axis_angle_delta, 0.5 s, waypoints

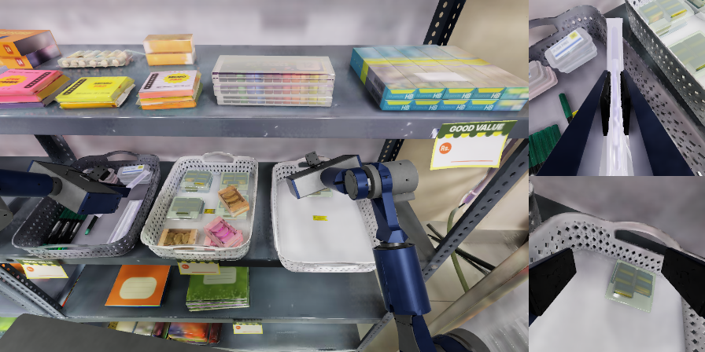R 657 -29 93, 77 19 -60, 41 -88 23, 85. L 507 437 97, 68 -9 -73, -30 -94 -16, 8. Base. Head 10 42. Camera 115 11 551, 74 11 -67, 15 -99 0

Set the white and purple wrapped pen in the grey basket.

right position: 3.5 -4.8 -4.5; rotation: 0.45 0.51 -0.73 23.7; gripper: 8.6
left position: -2.1 6.2 -4.6; rotation: -0.27 0.16 0.95 31.0; gripper: 0.0
base: 0.0 0.0 0.0
